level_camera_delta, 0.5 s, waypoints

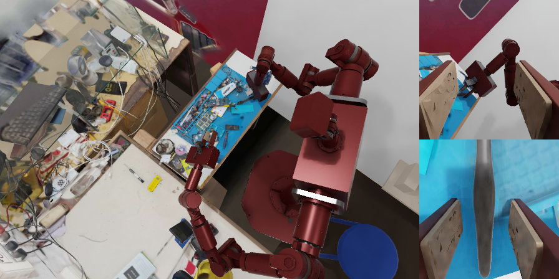R 232 1417 684, 0 100 0, -46 0 89, 29. L 3 1156 381, 34 0 94, 66 -71 -24, 37. Camera 1438, 0 96 30, 100 0 0

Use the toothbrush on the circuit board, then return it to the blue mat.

R500505500500501500499 L498500500500501501499
